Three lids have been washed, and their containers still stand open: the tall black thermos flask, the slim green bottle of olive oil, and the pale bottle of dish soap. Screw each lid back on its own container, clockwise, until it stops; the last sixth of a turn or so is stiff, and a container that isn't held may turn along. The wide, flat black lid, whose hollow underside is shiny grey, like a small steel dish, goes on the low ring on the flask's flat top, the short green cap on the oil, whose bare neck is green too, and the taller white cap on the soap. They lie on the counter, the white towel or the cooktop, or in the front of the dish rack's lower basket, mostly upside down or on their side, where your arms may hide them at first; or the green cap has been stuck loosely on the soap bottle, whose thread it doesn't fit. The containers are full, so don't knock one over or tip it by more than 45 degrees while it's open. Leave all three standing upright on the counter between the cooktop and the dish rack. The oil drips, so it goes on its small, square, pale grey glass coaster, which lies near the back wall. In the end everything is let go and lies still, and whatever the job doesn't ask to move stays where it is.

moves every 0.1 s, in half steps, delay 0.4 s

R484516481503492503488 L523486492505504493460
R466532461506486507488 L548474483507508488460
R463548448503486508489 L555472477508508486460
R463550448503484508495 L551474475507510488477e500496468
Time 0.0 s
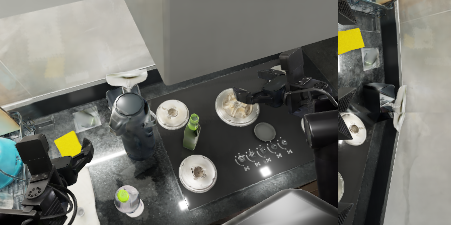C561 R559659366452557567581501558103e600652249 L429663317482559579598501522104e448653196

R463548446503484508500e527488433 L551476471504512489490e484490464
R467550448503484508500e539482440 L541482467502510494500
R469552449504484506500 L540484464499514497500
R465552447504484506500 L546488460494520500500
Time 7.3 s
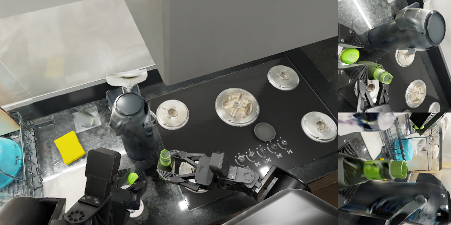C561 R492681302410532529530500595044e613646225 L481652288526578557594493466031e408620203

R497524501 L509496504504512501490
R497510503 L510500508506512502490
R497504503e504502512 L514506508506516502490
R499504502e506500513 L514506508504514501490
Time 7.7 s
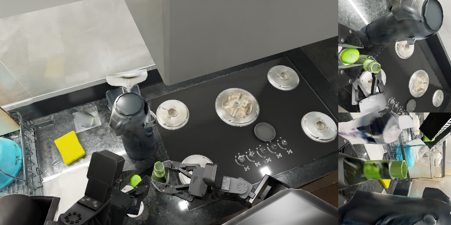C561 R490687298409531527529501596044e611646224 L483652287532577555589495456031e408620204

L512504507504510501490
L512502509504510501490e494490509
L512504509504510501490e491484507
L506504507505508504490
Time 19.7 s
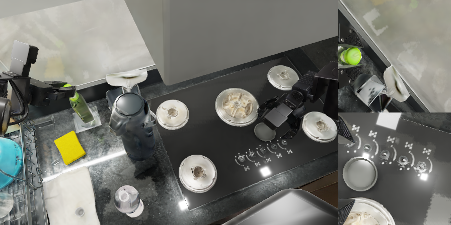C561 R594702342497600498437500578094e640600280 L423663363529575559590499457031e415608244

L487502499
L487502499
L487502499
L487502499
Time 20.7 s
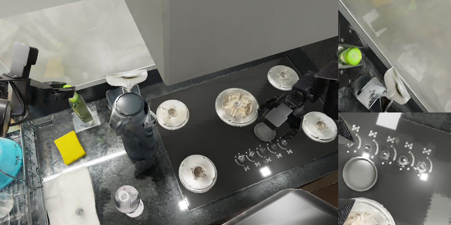C561 R594702342497600498437500578094e640600280 L422664363528575560591500458031e415608244

R497520503501490498500
R493538506503482497500
R494542504501484498500 L501502498
R499524504500490500500
R500518504 L501502498500500500527
R500520504 L501502498500500500527
R500520500 L502502501500500500524
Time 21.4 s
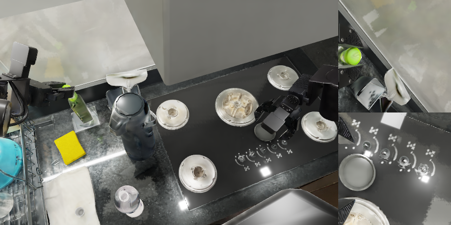C561 R592708342498600498430500571094e638604281 L422664363528575560591500458031e415608243

R502516501501498498500 L503494503500500500510
R502516501 L503494503
R499512502 L503494503
R501510503
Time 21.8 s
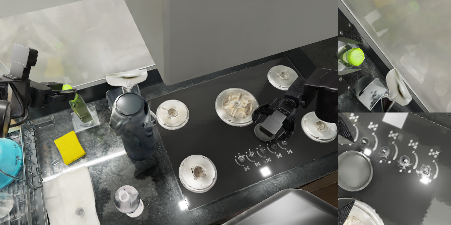C561 R592711343498600499429499570094e636607282 L421665363527575560591500458054e415608243

R501512503
R502510501
R503504499
hold
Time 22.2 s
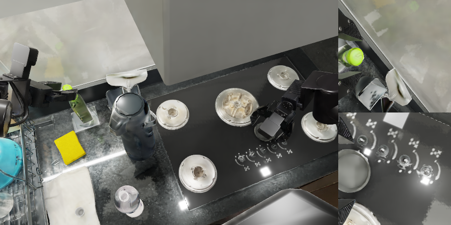C561 R592714343499600499428500569094e635608282 L422665363527576560591500458057e415608244

R502500501500498500460
R504500501500498500460
R504500501501500498460
R502502501501500498460
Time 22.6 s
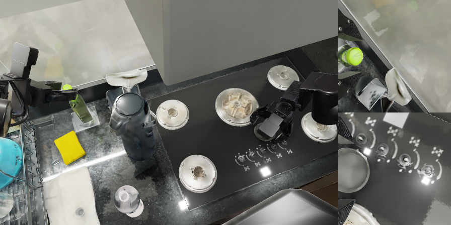C561 R592715343498600499428500569094e635609282 L422665363527575560591500458057e415608244

R501502498500500500460
R501500498500500500460
hold
hold
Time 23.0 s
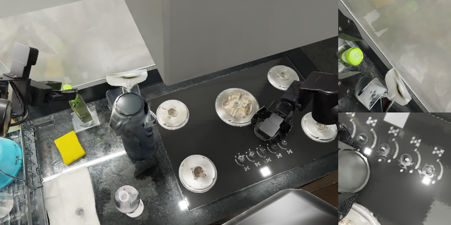C561 R592715343499600499428500569078e635609282 L422665363527575560591500458057e415608243

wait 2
R500468500 L493478484
R498434499 L489454470
R481426499497500512490 L499444461506496491540
R464434492494502521490 L518444455509494484540
R460450488493502523490 L532460452506492479534
R456460487494502526490 L539468455507492477516
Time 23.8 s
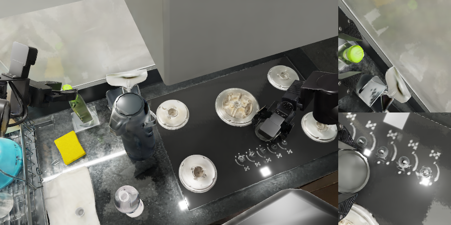C561 R592709342499600498428501569078e637606282 L422660360528576559591499458057e413608240

R462472487493502523490 L535478462506494481506
R465472486493500523490 L533482461506494481500
R457470485492502525490 L540474460506492479500
R466474488494502521490 L535482462505494483500
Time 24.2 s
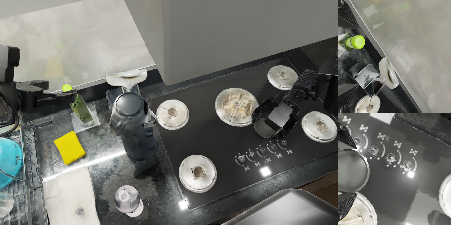C561 R583698339481598493430492571078e640600281 L429648352535566566592488462100e409610231

R462472487493502523490 L535484460506494481500
R455466482491502529490 L541480456506492479500
R466474488494502521490 L531488465504494484500
R464474488492502520490 L532494463504496484500e517540462
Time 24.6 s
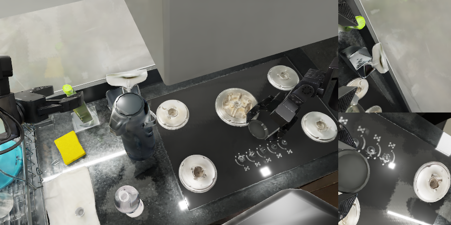C561 R575693335465593487432484572078e640599280 L437642346541558571591477465101e409616222

R448464479490502530490 L541488458506494481500e523546453
R465476486494502521490 L532498468503496486500
R465478486493502519490 L530504467503496488500
R447464481491502529490 L538498459503494486500
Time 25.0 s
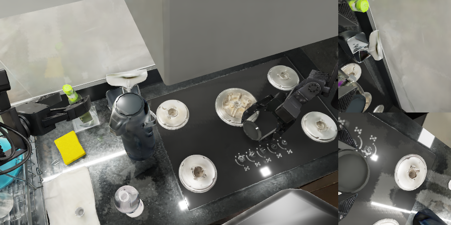C561 R567687332449584482437478574078e641600280 L444637339545548575589468468101e410622214

R463476485494502521490 L530506467500498489500
R465478486492502520490 L526512467500498489500
R450464480490502530490 L533506461503496488500
R463476485494502521490 L528512468501498492500
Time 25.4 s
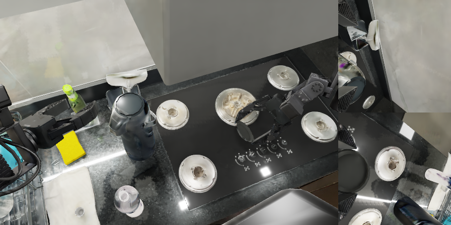C561 R557680328434571477443471577078e640602280 L452634331547541579586460470101e414629206

R465478486492502520490 L526514467499498491500
R450464480490502530490e489538489 L531512461502496490500
R464478483494502521490e491532490 L525514469500498494500
R464476483492502520490 L528516468499498493500
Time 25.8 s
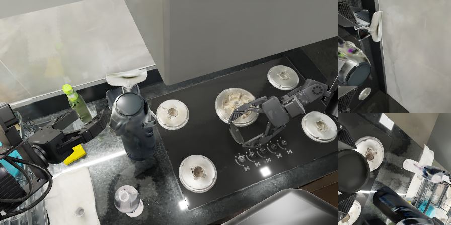C561 R550675324423559475449467579078e639606279 L458635325548537580584454470101e418633198

R449462482490502530490 L532508463502496490500
R462476483493502523490 L528510468499498491500
R464478483492502520490 L525512471499498491500
R452462481491502529490 L528506468502496490500
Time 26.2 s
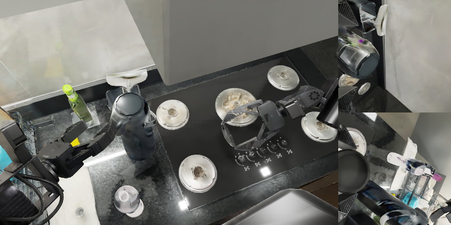C561 R541669321414543473456464582078e637611278 L463636319548533581582451472101e422636190

R462474483494500521490 L526508474499498491500
R464476483491502522490 L524504477498498488500
R451462483488504530490 L527498476501496487500
R462476483492502520490 L523502479501496492500e538514474
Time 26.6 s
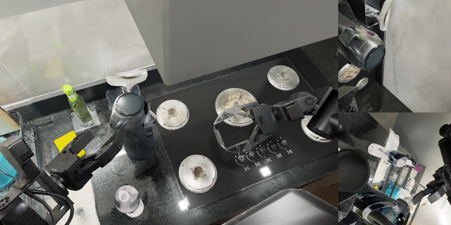C561 R532662317407524472464461585078e634617276 L469636313548528583579446472101e428639183

R462474483493500523490 L523500481500496489500e540514475
R452462481490502530490 L527492481500494485500
R462476483492502520490 L519496486500496489500
R463474485494502521490 L520494489501496487500
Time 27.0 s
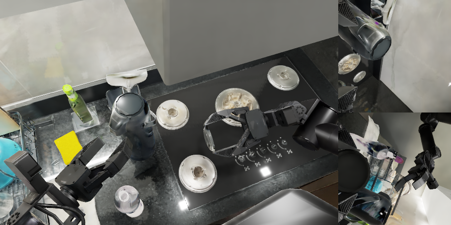C561 R524657313404508472472462588078e630624275 L473636309548525584576441474101e434641177

R452462481490502530490e453554477 L524486488500494483500
R462474483491502522490e461544480 L522492489501496487500
R465472486493502523490 L519492490500496489500
R455460484492504531490 L525486491500494485500
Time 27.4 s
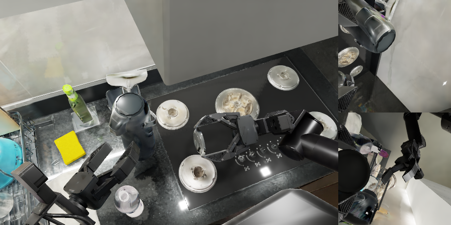C561 R517651310404490474479463590078e624632272 L477634306547520586572435476101e441643173

R461472484493502523490 L521488491501496487500
R465476486492502520490 L520494493500496489500
R464472488491502522490 L520494493500496489500
R461472484491500522490 L523494492501496487500
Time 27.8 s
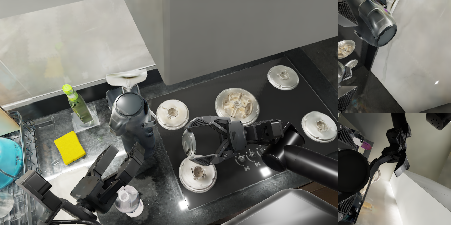C561 R508644306408469476488466593078e616640269 L482631305546515588566428478101e448645170

R479482494497500514490 L512498496499498493500
R483484495498502510490 L515506500
R483484495497502512490 L514508501
R481484493497500512490 L517508500
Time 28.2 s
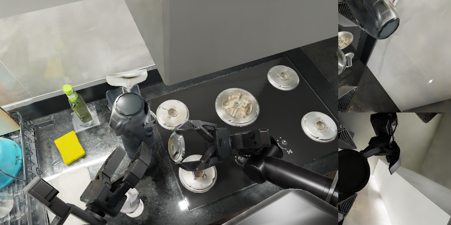C561 R501640303413455480493470595078e607646266 L485629303544511589562424479101e454646168

R483488493496500509490 L514506501501500498500
R486488497497502507490 L513506501
R488490497497502507490 L511506500
R489490496499500508490 L511508500e495494491
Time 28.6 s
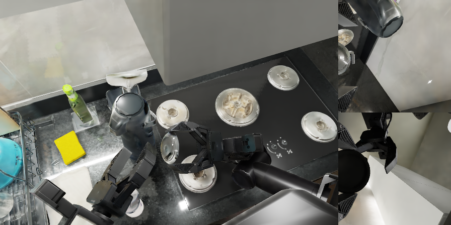C561 R497637301417448481496472596078e601649264 L488630304544511589561423480101e457646167

R489490496499500508490 L511506500e492494493
R490490498 L510510497
R496494500 L504506500
L500504500
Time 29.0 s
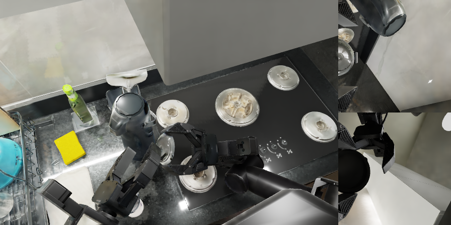C561 R495636300419443483498474596078e598650263 L490631304544510589560423479101e458646167

hold
hold
hold
hold
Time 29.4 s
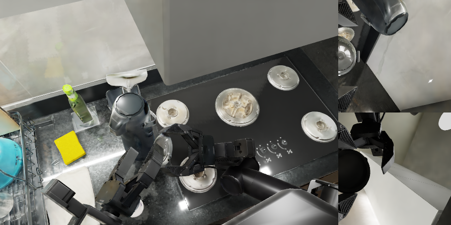C561 R494634300421441483499474597078e595651262 L491632304544511589560423480101e457646166

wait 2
L504500500513508501500
L511500500526518504500
L512510498528520505500
L512508498528522505500
L513508499526520506500
L514506503523518507500
L520510504512510503500
L521516506
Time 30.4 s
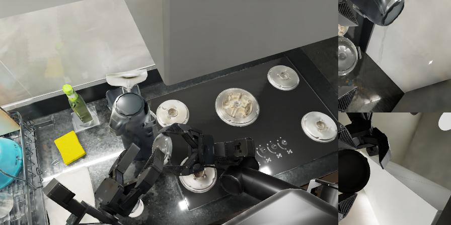C561 R494634300421441483499474597078e595651262 L493631303557494582558432455101e455646167

L516508502
L506500500
L502498501502500501460
L502498501502500501460
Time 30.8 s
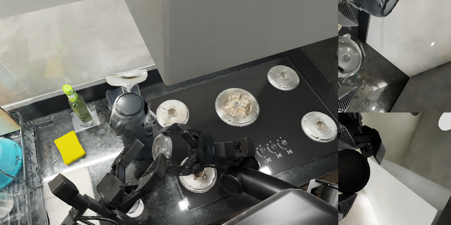C561 R494634300421441483499474597078e595651262 L497634304563488577556439444101e453646169

L502498501501502498460
L502500501500500500460
L500500500500500500460
L500500500500500500460
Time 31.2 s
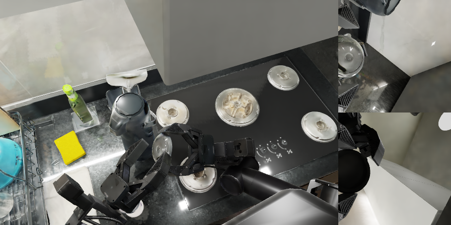C561 R494634300421441484499474597078e595651262 L497634304563487576556439444078e453647170

R499502497500500500519
R499502497500500500519
R499502497500500500517
R501500503498500499508
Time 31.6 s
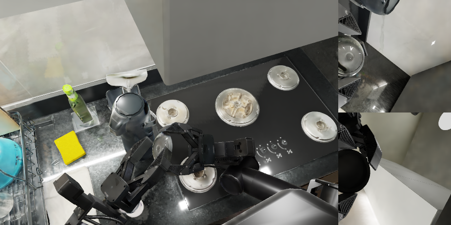C561 R494634301421441484499474597078e595651262 L497634304563487576556439444078e453647170

hold
hold
hold
hold
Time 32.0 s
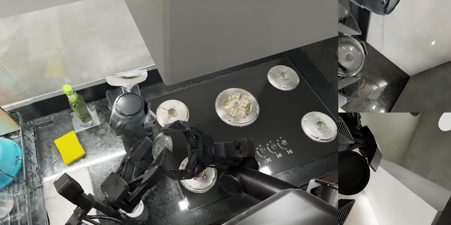C561 R494634300421441483499474596096e595651262 L497634304563487576556439444078e453647170

R522518504 L492494499
R544534509 L486490499
R536548519497502490506 L487490499493498512490
R518552525495504485506 L490494503489494522490
R501556535492508477505 L492488503489494528490
R488560540489510470500 L496492505485494531490
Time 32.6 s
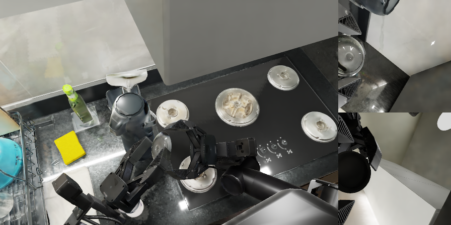C561 R498637301421441483499474597096e596651262 L496633304563487576555438444078e452646170

R494534526494506483500 L497486503494496521490
R495532524494504483500 L491484505496496522490
R485548533489508474500 L484492509488492530490
R493534523494506483500 L488482508496496520490
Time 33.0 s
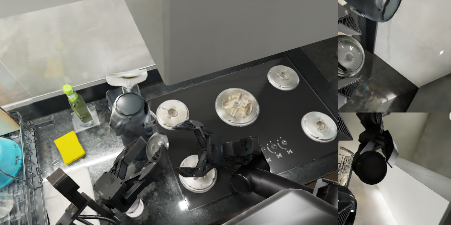C561 R499649308412454491500481598102e600649263 L494634305560508580569443454078e447646172

R494534521494504483500 L480478511496494520490
R486550535491508473500 L469486513489488528490
R492530525495504481500 L475476514497494523490
R491528522494504483500e511496500 L473474515497494523490
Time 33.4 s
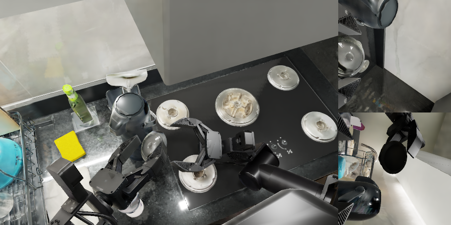C561 R497656313406466497502486599102e605647264 L492632306554520581578452460078e440645179

R485548533491508475500e512494503 L458480518491488529490
R492530525495506485500 L470478516498492521490
R492530525496504483500 L475482520498490521490
R487544533491508475500 L470494520491486527490
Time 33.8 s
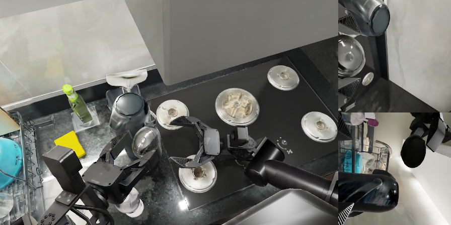C561 R494665319402481503505492600102e608645266 L487631308544535582587462469078e434644190

R490528524494504483500 L480488518496492520490
R491522516497502486500 L487494521500492517490
R489530522496504483500 L490506520498490516490
R492524520495504485500 L495504517497492514490
